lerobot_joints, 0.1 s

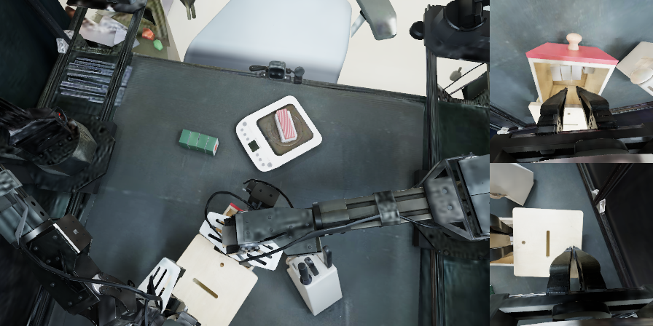R joints -45 8 18 18 38 -34, 291 -105 121, 17 46 -87, 93 -36 -1, 0. L joints 17 33 -17 5 69 121, 168 -27 80, 10 -7 -99, 29 96 -3, 15. Camera 178 -6 745, -29 -4 -96, -16 99 0
{"right_j1.pos": -44.9, "right_j2.pos": 7.8, "right_j3.pos": 18.0, "right_j4.pos": 18.5, "right_j5.pos": 37.9, "right_j6.pos": -34.0, "right_grip.pos": 0, "left_j1.pos": 16.7, "left_j2.pos": 32.6, "left_j3.pos": -16.8, "left_j4.pos": 5.0, "left_j5.pos": 69.0, "left_j6.pos": 121.0, "left_grip.pos": 24}

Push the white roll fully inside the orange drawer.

{"right_j1.pos": -45.2, "right_j2.pos": 8.7, "right_j3.pos": 18.0, "right_j4.pos": 17.8, "right_j5.pos": 38.8, "right_j6.pos": -33.8, "right_grip.pos": 0, "left_j1.pos": 15.5, "left_j2.pos": 32.9, "left_j3.pos": -16.1, "left_j4.pos": 6.4, "left_j5.pos": 66.8, "left_j6.pos": 119.0, "left_grip.pos": 24}
